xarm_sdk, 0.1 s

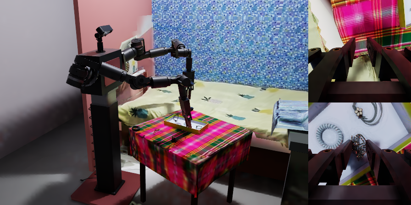R 560 73 24, 17 14 -98, 62 -79 0, 28. L 482 358 132, 1 0 -100, -57 -82 0, 24. Camera 930 -1681 847, -32 88 -34, 94 34 0
right.set_servo_cartesian([560.2, 72.9, 24.4, -179.7, -12.6, 37.9])
right.set_gripper_position(283)
left.set_servo_cartesian([482.2, 358.4, 131.5, -179.9, -0.5, -35.0])
left.set_gripper_position(238)

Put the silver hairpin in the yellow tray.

right.set_servo_cartesian([559.6, 73.5, 23.6, -179.8, -12.4, 37.7])
right.set_gripper_position(229)
left.set_servo_cartesian([482.2, 358.5, 131.7, -179.9, -0.5, -35.1])
left.set_gripper_position(247)
